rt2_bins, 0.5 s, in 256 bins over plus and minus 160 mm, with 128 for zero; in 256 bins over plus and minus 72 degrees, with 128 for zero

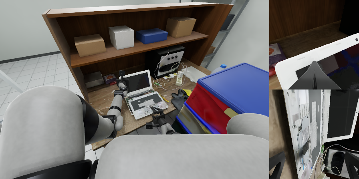R 434 -83 65, 88 35 -30, 29 11 95, 89. L 721 146 164, 97 -11 -21, -12 -99 -1, 0. Base. Camera 62 60 699, 70 0 -72, 0 -100 0

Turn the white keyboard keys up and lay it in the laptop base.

0 128 128 128 128 128 128 2 128 128 127 128 128 128 255 128 128 128
